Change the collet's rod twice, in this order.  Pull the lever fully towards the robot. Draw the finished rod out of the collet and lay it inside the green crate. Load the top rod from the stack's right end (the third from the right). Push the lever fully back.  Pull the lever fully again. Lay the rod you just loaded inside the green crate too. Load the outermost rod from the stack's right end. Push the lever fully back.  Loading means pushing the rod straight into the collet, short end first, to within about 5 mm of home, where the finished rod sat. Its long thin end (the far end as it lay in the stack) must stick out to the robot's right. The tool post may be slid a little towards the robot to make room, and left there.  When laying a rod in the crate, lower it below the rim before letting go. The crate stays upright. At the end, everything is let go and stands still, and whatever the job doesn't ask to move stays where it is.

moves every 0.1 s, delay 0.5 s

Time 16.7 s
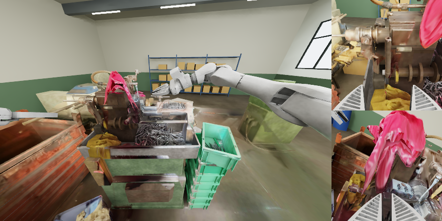C527 R478544401409538517499458591012e597538314 L362553345501550587600500498074e384542202 E500527

B521498500
B521498500
B521498501
B521497501
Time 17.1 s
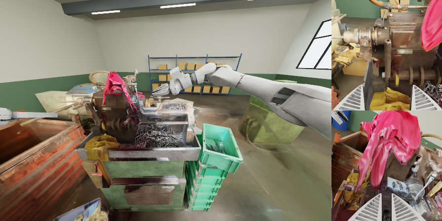C527 R476543399409538517500458591012e595537312 L360552345502550587600500497074e381541201 E500527

B522497501
B522497501
B522497501
B522498501
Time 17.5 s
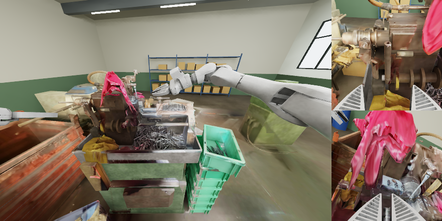C526 R480542402409538517500458591012e599536315 L364551348502550587600500498074e385540204 E500527

B522498501
B522498501
B521497501
B521497500
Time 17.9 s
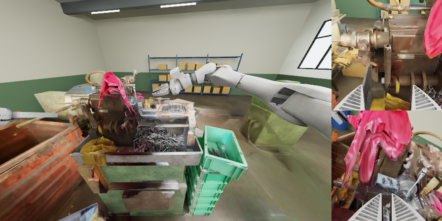C527 R478544401409538517499458591012e597538315 L362553347502550587600500498074e384542203 E500527

B521497500
B521497501
B522498501
B522498501
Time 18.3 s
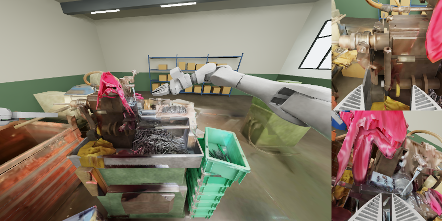C526 R478544400409538518500458591012e596538313 L361554347502550587600500497074e382543202 E500527

B522498501
B522498501
B522497501
B521497501
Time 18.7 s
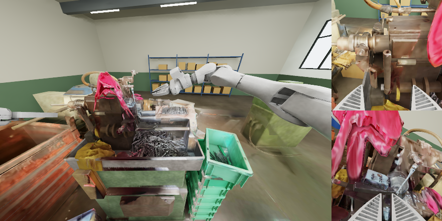C527 R480543399409538518500458591012e598536311 L363552346503550587600500497074e383541202 E500527

B521497501
B521497501
B521498501
B522498501
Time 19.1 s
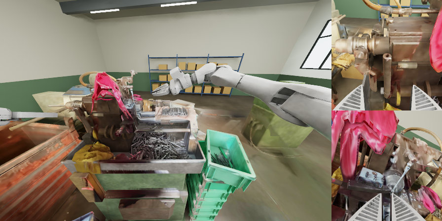C527 R477546401409538516499458591012e597540315 L362555346501550587600500499074e385544202 E500527

B522498501
B522498500
B517498500
B512498501
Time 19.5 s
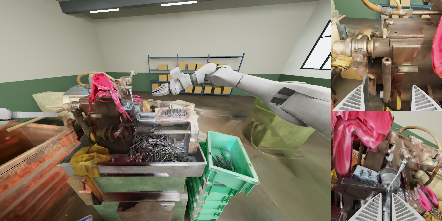C527 R484544399409538517499458591012e603538313 L368554345502550587600500498074e389542201 E500527

B507498501
hold
hold
hold
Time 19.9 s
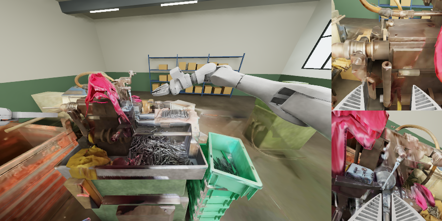C526 R481544401409538517500458591012e600538313 L365553346502550587600500498074e386542202 E500527

hold
L500503509e497500506
L500512531e492499518
L500522554501501499500e486497532
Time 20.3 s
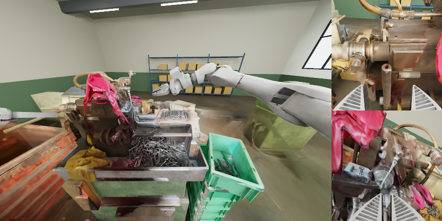C527 R481543402409538517500458591012e600537315 L365553348502550587600500497074e385541205 E500527

L501528564e486496539
L497527558501499502500e488495537
L497516539e493496526
L499503518e497497512
L499498506
L499499501
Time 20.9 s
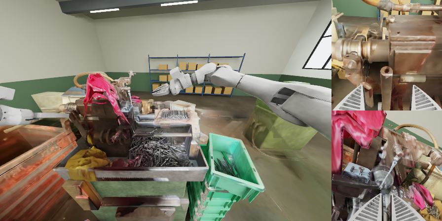C527 R481543402409538517500458591012e600537315 L365563365504550586600499497074e382540213 E500527

hold
hold
L499500501500500500460
L499500501500500500460
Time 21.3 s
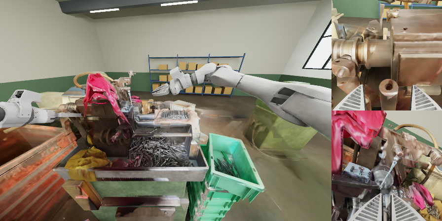C527 R481543402409538517500458591012e600537315 L364567375502550587600500498074e380539221 E500527

L500500501500500500460
L499500500500500500469
L498500500500499500471
L498500500500499501471
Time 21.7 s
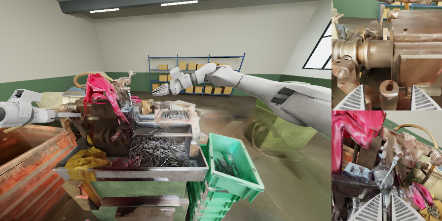C527 R481543402409538517500458591012e600537315 L364567375502550587600501498056e380539221 E500527

L498500500500500501471
hold
hold
hold
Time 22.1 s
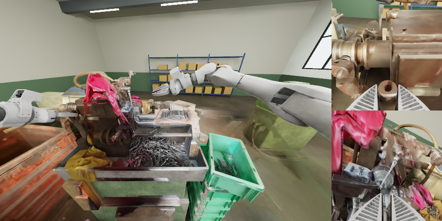C527 R481543402409538517500458591012e600537315 L365567375502550587600500497029e380539221 E500527

hold
hold
hold
hold
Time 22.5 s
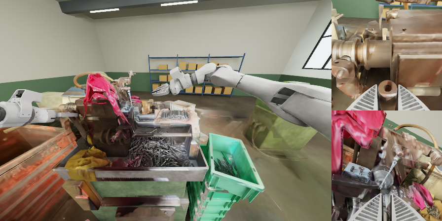C527 R481543402409538517500458591012e600537315 L365567375502550587600501497029e380540220 E500527

hold
L498501494503499500490
L498501489507499500490
L499502485509500500490
L499502485509500500490
L498502490505500499490
L498502491505500499490
L499503491506499500490
L499503489506499500490
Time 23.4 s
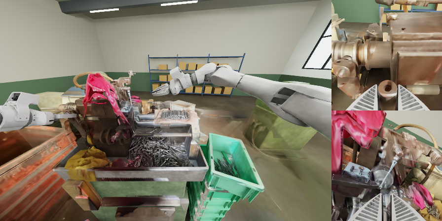C527 R481543402409538517500458591012e600537315 L364568372502543590600501497029e382544215 E500527

L499503490505500500490
L499503491505500500490
L499503491505500500490
L499503493503500500490
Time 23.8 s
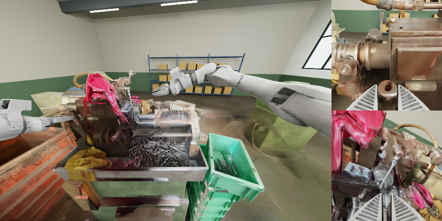C527 R481543402409538517500458591012e600537315 L364568368502535594600501498029e386550207 E500527

L498503494503499500490
L499503494503499500490
L499503494503500500490
L499503495503500500490
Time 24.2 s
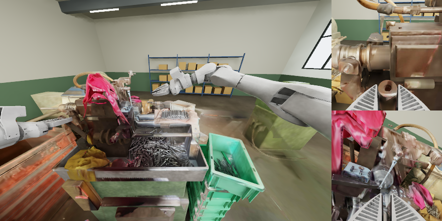C527 R481543402409538517500458591012e600537315 L364569365502528596600501497029e389555202 E500527

L499503495
L499503495502500499490
L499503496
L499502496502500500490
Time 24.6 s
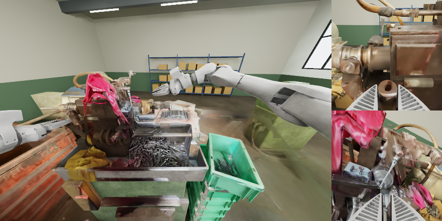C527 R481543402409538517500458591012e600537315 L364569363502524597600501498029e392558199 E500527

L499502497
L499502497501499500490
L499502497501499500490
L499502497502500500490
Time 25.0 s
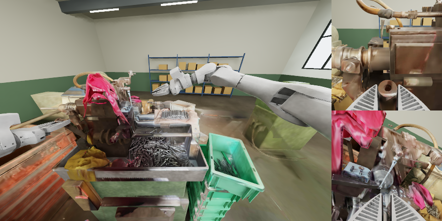C527 R481543402409538517500458591012e600537315 L364570361502521598600501498029e394560197 E500527

L499502497
L499502497502500500490
L499502497
L499502497
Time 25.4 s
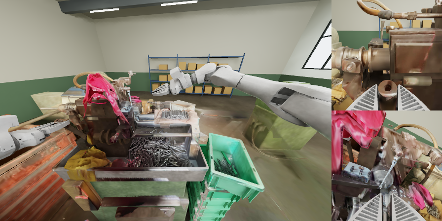C527 R481543402409538517500458591012e600537315 L364570360502519598600501498029e396561196 E500527

L499502497501500499490
L499502497
L499502498501500500490
hold
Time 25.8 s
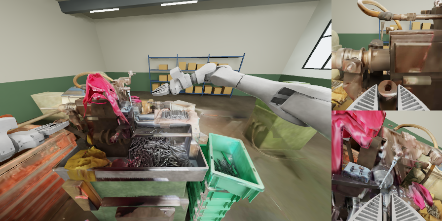C527 R481543402409538517500458591012e600537315 L364570359502517599600502498029e397563195 E500527

hold
hold
hold
hold
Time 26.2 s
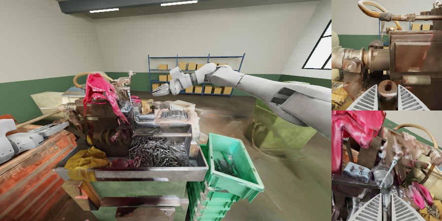C527 R481543402409538517500458591012e600537315 L364571359502515599600501498029e398563195 E500527

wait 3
R490504502499500500500e493500504
R464516506498499501500e476501511
R433532509497499502500e456502518
R412539507e442502520
R409538503501498500500e436501517
R422530499503498499500e442500511
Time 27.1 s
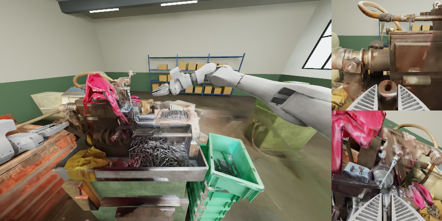C527 R480543402409538517500459591012e596537316 L364571359502515599600502498029e398564194 E500527

R448517497503499499500e461499505
R476505497e483499502
R493500499
hold
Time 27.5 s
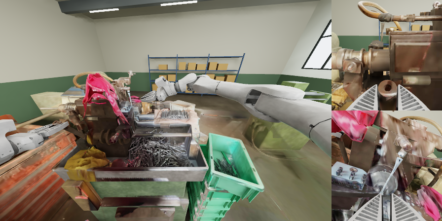C527 R451560407409538516500461592012e582538321 L364571359502515599600502498029e398564194 E500527

hold
hold
R500500498
R500500495
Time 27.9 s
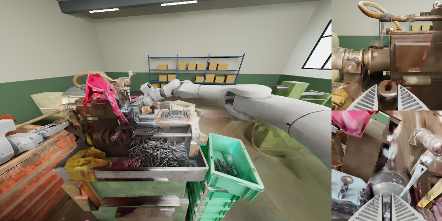C527 R438564406409538516499459591012e570538323 L364571359502515599600502498029e398564194 E500527

R501500494
R503502496
R502502496
R501503495
R501503495
R500503494
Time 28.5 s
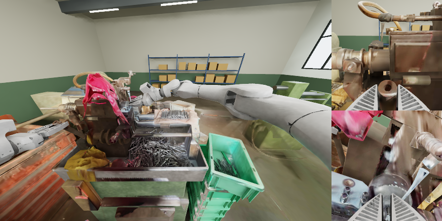C527 R438563405409538517499458591012e571538323 L364571359502515599600502498029e398564194 E500527

R500504493
R500504493
R500504493
R500504493
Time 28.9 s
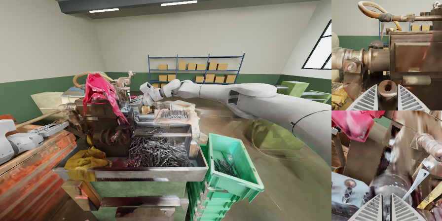C527 R438563404409537518500458591012e573537323 L364571359502515599600502498029e398564194 E500527

R500504493
R500504493
R500504494
R500504494
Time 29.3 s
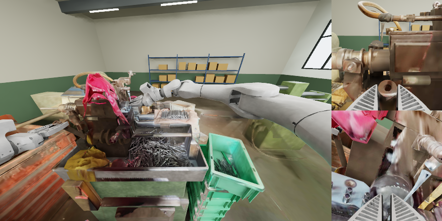C527 R438563403409537518500458591012e574537323 L364571358502515599600502498029e398564194 E500527

R500504493
R500504493
R500504493
R500504495
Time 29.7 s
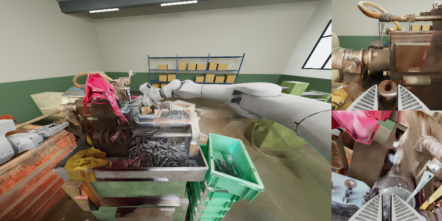C527 R438563402409537518500458591012e576537323 L364571358502515599600502498029e398564194 E500527

R500504496
R500504496
R500504496
R500504496
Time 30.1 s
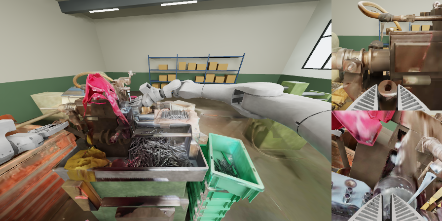C527 R438563401409537518500458591012e576537323 L364571358502515599600502498029e398564194 E500527

R500504497
R500504497
R500504497
R502506502e497502500
R507509514e490507501
R512513525e484511501
R511511523e486511501
R505507511e493506500
R501504503
hold
